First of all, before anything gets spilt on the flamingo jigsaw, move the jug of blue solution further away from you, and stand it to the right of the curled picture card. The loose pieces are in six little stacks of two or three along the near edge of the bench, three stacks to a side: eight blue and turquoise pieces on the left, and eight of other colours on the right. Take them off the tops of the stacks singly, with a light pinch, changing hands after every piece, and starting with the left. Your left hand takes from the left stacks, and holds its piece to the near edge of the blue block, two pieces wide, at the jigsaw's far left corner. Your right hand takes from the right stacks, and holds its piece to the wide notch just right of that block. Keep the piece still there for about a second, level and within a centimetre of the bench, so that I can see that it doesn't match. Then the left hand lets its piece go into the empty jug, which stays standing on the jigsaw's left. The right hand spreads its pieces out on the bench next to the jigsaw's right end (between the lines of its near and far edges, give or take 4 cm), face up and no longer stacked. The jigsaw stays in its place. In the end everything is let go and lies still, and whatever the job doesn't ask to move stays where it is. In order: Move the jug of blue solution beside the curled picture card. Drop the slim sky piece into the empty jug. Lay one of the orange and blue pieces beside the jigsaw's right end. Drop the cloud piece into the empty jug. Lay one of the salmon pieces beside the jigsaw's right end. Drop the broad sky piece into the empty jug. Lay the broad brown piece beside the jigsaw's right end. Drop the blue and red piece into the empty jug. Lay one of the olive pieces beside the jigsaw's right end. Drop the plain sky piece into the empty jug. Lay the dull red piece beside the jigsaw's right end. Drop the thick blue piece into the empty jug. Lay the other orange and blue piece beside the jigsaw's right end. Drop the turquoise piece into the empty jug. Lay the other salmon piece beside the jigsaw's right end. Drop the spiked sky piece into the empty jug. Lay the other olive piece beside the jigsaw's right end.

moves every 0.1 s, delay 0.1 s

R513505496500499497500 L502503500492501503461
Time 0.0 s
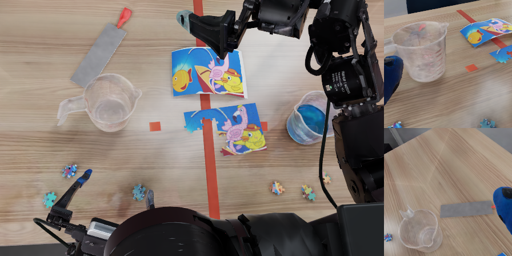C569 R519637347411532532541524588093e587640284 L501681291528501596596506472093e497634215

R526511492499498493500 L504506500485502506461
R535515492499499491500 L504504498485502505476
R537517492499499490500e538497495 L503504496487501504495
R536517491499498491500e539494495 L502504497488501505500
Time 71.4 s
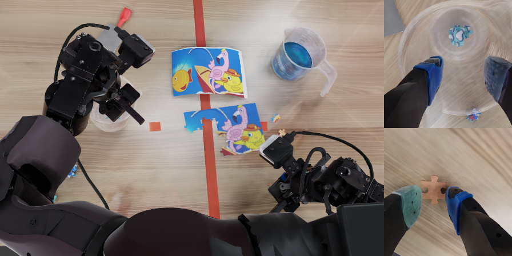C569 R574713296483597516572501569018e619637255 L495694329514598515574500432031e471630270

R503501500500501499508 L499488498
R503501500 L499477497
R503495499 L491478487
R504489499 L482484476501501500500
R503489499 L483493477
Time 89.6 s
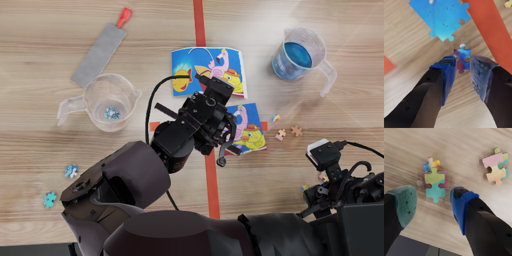C569 R592712292490598519589500546026e628628252 L535709318511598516588498452012e494643272

L504505505
L503505505
L503504504
L502501504
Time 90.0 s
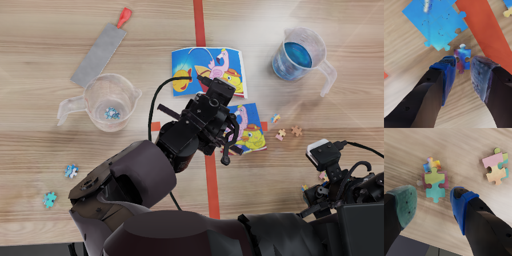C569 R592712292490598519589500546026e628628253 L536712319510598516588498453012e496643273

L501499504
L501499504
L501499504
L501499503
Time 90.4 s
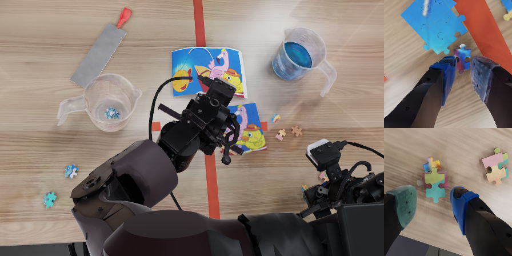C569 R592712292490598519589500546026e628628253 L536712319510598517588499453012e496644273

L500499502
hold
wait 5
L496489501
L492478501
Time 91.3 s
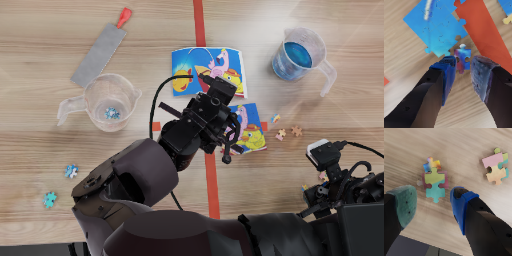C569 R592712292490598519589500546026e628628253 L537711320511598517588499452012e496643273

L484472505
L475472506
L477477506
L478477505
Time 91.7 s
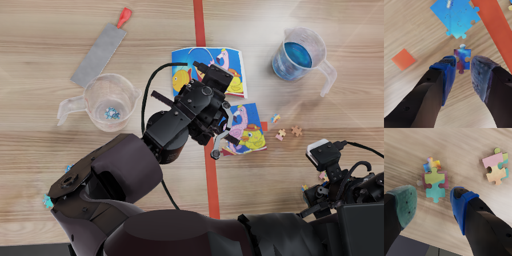C569 R592712292490598519589500546026e628628253 L531701321511598518587499451012e489641273

L476475504
L472473507
L469476507
L467479507
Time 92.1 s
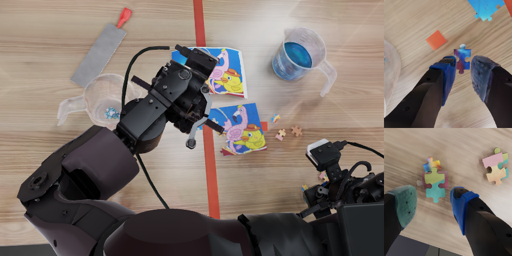C569 R592712292490598519589500546026e628628253 L522692323511598517587499451012e482637273

L466481507
R501500500500500500495 L464488507
R501500500500500500495 L462494507
R501500499500500500495 L462498506
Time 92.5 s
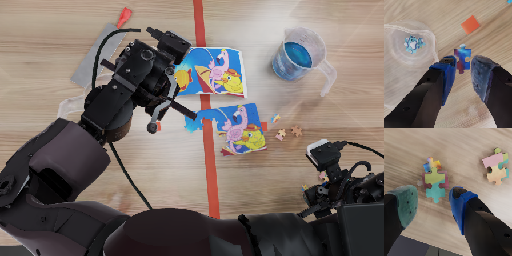C569 R592712292490598519589500546023e628628253 L510686326511598517587499450012e475633271

R500500499500500500495 L464507506e487488497
R500500500500500500495 L467515506e492492498
R500500500500500500495 L478520502
R500500500500500500495 L490521500
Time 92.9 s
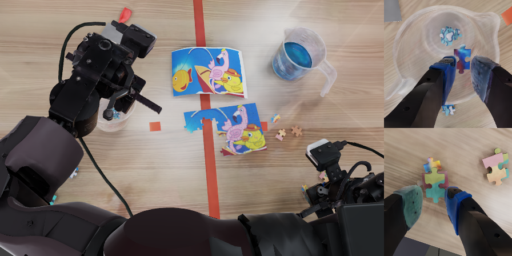C569 R592712292490598519589500546016e628628253 L497689329511598518587499451012e471629270

R500500500500500500495 L499514497499499500508
L502507496499500500508
L501503497499500500505
L501502497
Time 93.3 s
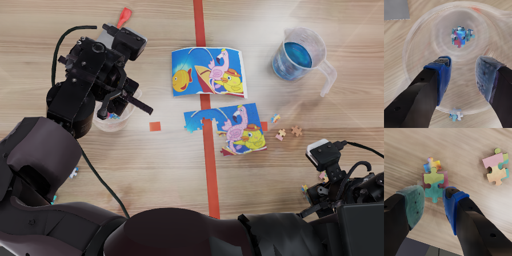C569 R592712292490598519589500546014e628628253 L495693329510598519588500452019e471630270

R500500500500500500508 L501502497
L501502497
L500490496
L499478496
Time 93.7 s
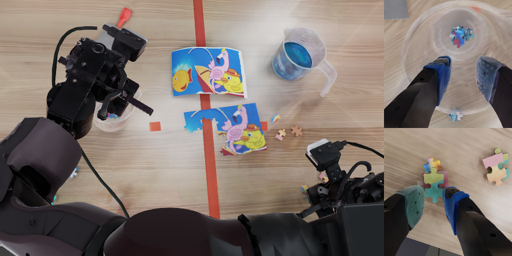C569 R592712292490598519589500546014e628628253 L495693329510598518588500452019e471629270

L491478486501498500500
L481484476501496501500
L483494476499497501500
R501495499 L484502475499497501516
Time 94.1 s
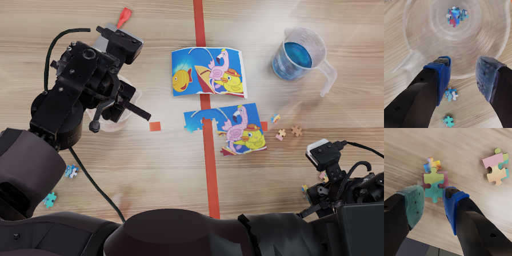C569 R592712292490598519589500546014e628628253 L493686324511598519588500453019e466627265

R501490498 L482504471500495500516
R502489498 L481506468499496500508
R503486496 L482514471498496501500
R504482496 L484522474499496501500
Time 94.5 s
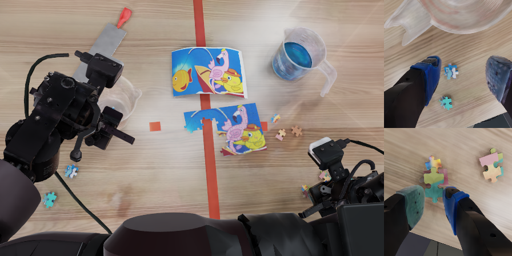C569 R592708292490597520588500547014e630625253 L486688313510598519591499458035e461621256

R503482496 L487523476498496501500
R503490497 L487522479498496501500
R502497498 L490519484499497501500
L491517486
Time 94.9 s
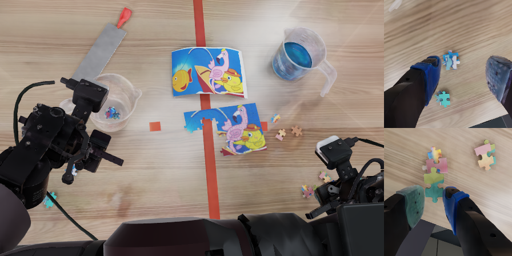C569 R593703292490597520588499547014e633622252 L483695306510597520593499463035e460620251

L493513489499498501500
L496508493
L497507494
L496507495
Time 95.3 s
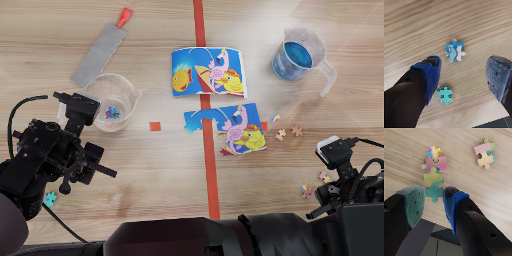C569 R593703291490597520588499547014e633621252 L480700303508598520594499465035e460620250

L496507494499499500500
L498507495
L498507495
L498507495500499500500
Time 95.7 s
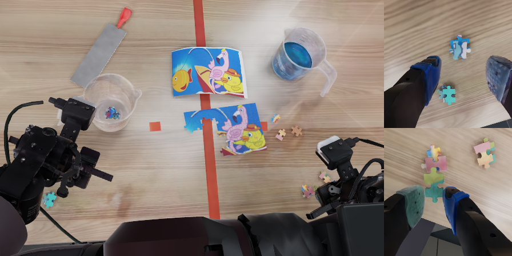C569 R593703291490597520588499547014e633621252 L479702301507598520594500466035e460620249

L498505496
L499502497
hold
hold
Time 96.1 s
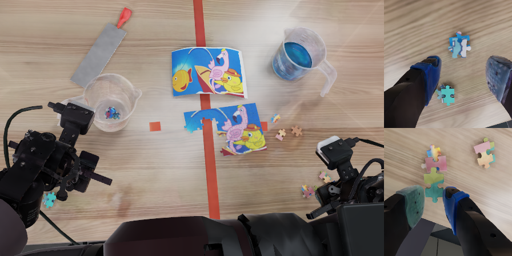C569 R593703291490597520588499547014e632622253 L479704300508598519594499467035e461621249

hold
R491501506 L499507499
R483501511 L499514498
R471501521 L500517497
R467502524 L501516499
R473501519 L501510500
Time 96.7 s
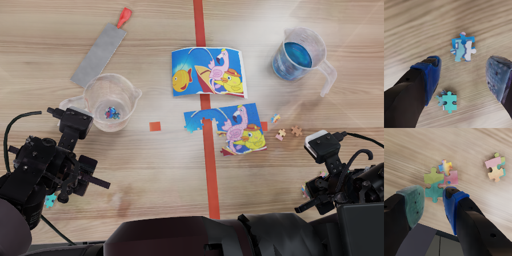C569 R587704294491598518589500546014e629627254 L478709299507598519594500467035e462623249

R472500520 L501506501
R471501521 L501504503
R464501525 L500505503
R463500526 L500502504
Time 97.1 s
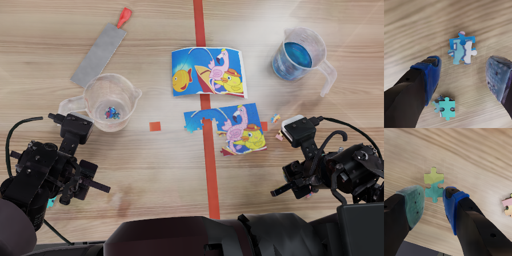C569 R578705301491598518589500546014e621635259 L478712299507598519594499467035e463625249

R463500526 L500500503
R463500526 L501499503
R474499518 L501499503
R474499517 L501499503
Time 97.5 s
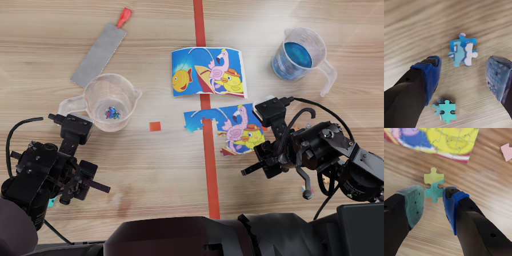C569 R566706310490598518589500546014e611641266 L478712299507598519595499467035e464626250

R472501519 L500499503
R464500524 L500499503
R464499524
R468498522
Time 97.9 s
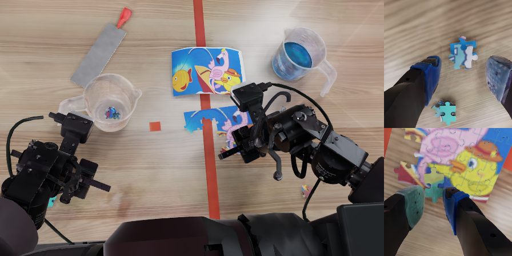C569 R556707316491598518589500545014e601643272 L478712299507598519594500467035e464626250

R472498518
R481498512
R485501510
R488505509
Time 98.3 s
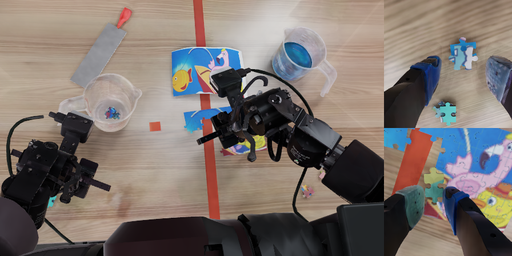C569 R548707322490598518589501545014e593643278 L478712299507598519594500467035e464626250

R489505508
R489503507
R491502506
R493503504
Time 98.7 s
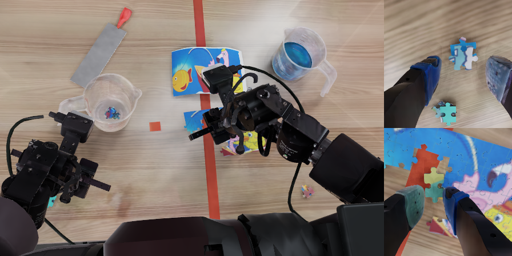C569 R545709324490598518589500545014e588642279 L478712299507598519594500467035e464626250

R494505503
R495506503
R496505503
R497502502
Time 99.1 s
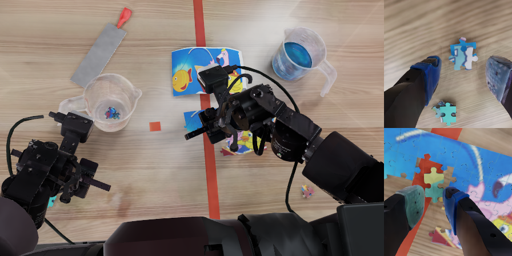C569 R544712325490598519589500545014e586642280 L478712300507598519594500467035e464626250

R497500502e501497506
R497499502e501497506
R501498504
R502499504
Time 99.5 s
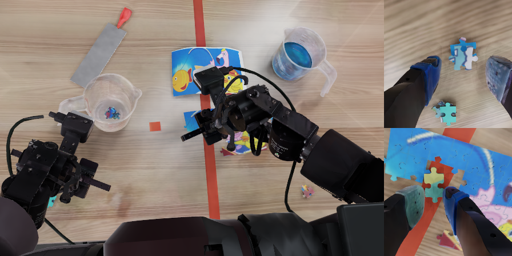C569 R542712324489598518589502546014e586642281 L478712300507598519594500467035e464626250

R501499503
R499499502
hold
hold
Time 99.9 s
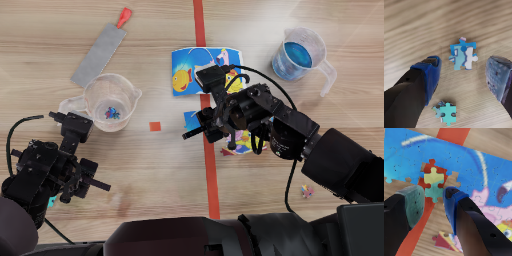C569 R543712325490598519589501546014e586641281 L478712300507598519594500467035e464626250

hold
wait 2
R506492498500497500500
R512484496500494500500
R524487493500490500500
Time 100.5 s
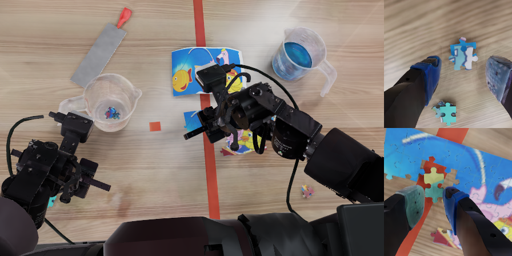C569 R543709325489598519587501549014e588641281 L478712300507598519594500467035e464626250

R535494490500487500500
R529500491499492498500
R531502490499492498500
R530501487499487500500
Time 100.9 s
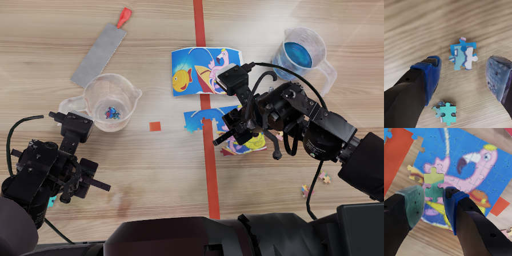C569 R553706324487597519580499561014e600640280 L478712300507598519594500467035e464626250

R535502488499488499500
R538503488499489498500
R537502487500487499500
R535502487499488499500
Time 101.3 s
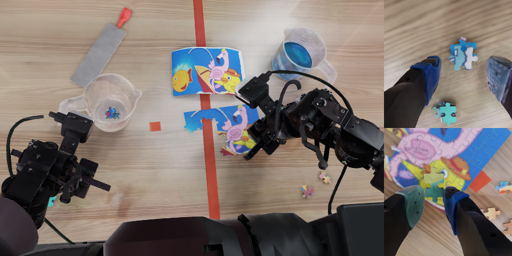C569 R563706320484597516569500572014e609637277 L478712300507598519594500467035e464626250

R536504487499490498500 L500500500500500500495
R537504487499491499500 L500500500500500500495
R532510488499495499500 L500500499500500500495
R525516491 L500500500500500500495
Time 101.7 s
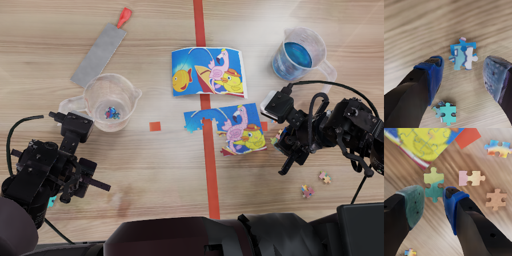C569 R577707316481597514556499583014e619632273 L478712300507598519594500467030e464626250

R513516492 L500500499500500500495
R507514493 L500500500500500500495
R502508496499499499514 L500500499499500500495
R499504496499499500508 L500500499500500500495
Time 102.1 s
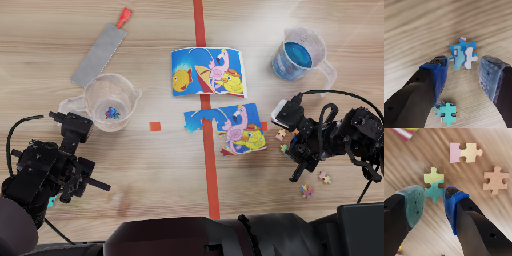C569 R582712314482597513556499583017e621632272 L478712300507598519594500467023e464626250

R498501497
R499501498
R499501498
R499501498
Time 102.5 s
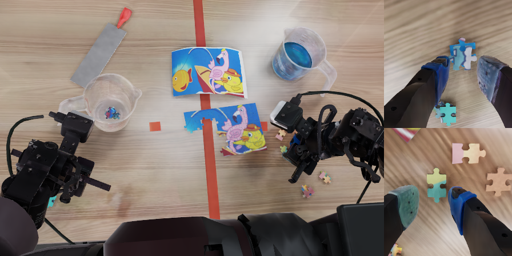C569 R582712314482597513556499583023e621632272 L478712300507598519594500467022e464626250

R500501498
R501490497500503500500
R502479496500506500500
R508479486500511500514
R516485476500516500514
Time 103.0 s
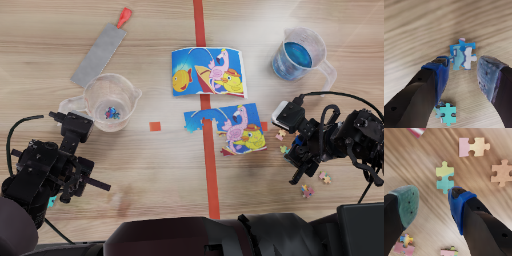C569 R582708312482597514560499580025e623630270 L478712300507598519594500467022e464626250

R514494476499511499508
R513498477499509499500 L500495500
R511497480500510500500 L499492499
R512498479499509500500 L499492498
